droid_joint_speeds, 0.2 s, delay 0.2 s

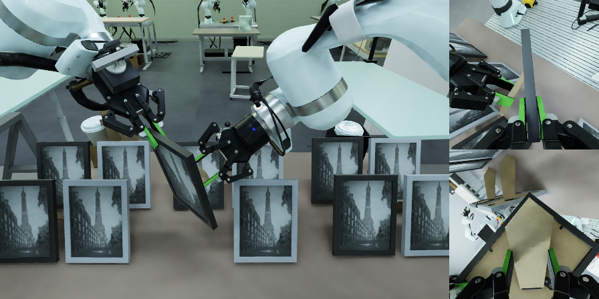R joints 25 3 12 -120 69 122 25, 375 97 219, -27 79 -55, -53 -60 -60, 49. L joints -41 -14 29 -116 -36 83 134, 366 176 309, -45 -58 -68, -66 73 -19, 17. Camera -68 47 565, 84 0 -54, 0 -100 0

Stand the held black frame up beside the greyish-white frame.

[0.04, -0.21, 0.07, -0.16, -0.13, 0.37, 0.17, 0.90, 0.00, 0.00, 0.01, 0.00, 0.01, 0.00, 0.00, 1.00]
